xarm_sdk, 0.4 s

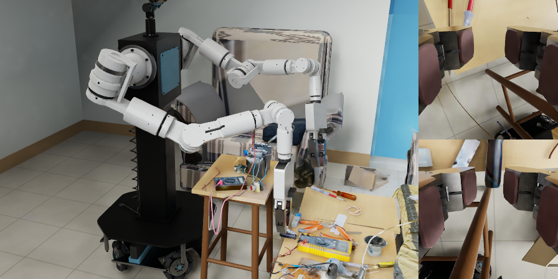R 629 -269 41, 4 3 -100, -15 -99 -3, 41. L 732 144 140, 14 -33 -93, -38 -89 26, 45. Base. Camera 763 -1814 956, -25 90 -34, 96 27 0
right.set_servo_cartesian([629.2, -269.1, 41.0, -178.1, -2.0, -8.5])
right.set_gripper_position(345)
left.set_servo_cartesian([732.0, 143.9, 140.4, 164.3, -14.3, -19.0])
left.set_gripper_position(371)
base.move(0.0, 0.0, 0.0)

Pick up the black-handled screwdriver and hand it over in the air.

right.set_servo_cartesian([631.4, -271.1, 33.7, -178.1, -2.1, -8.7])
right.set_gripper_position(366)
left.set_servo_cartesian([732.1, 143.9, 140.4, 164.2, -14.4, -18.9])
left.set_gripper_position(372)
